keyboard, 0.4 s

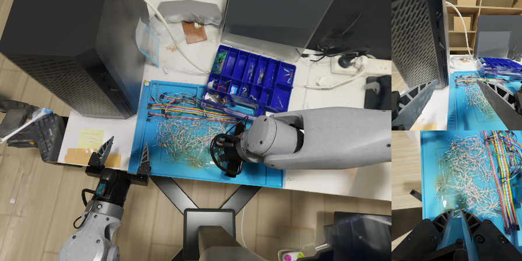R 81 719 131, -33 94 8, 24 0 97, 14. L -158 608 134, 15 27 95, 99 -1 -16, 83. Camera 743, 1 96 27, 100 -1 0

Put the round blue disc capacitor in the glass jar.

R> a3 f3
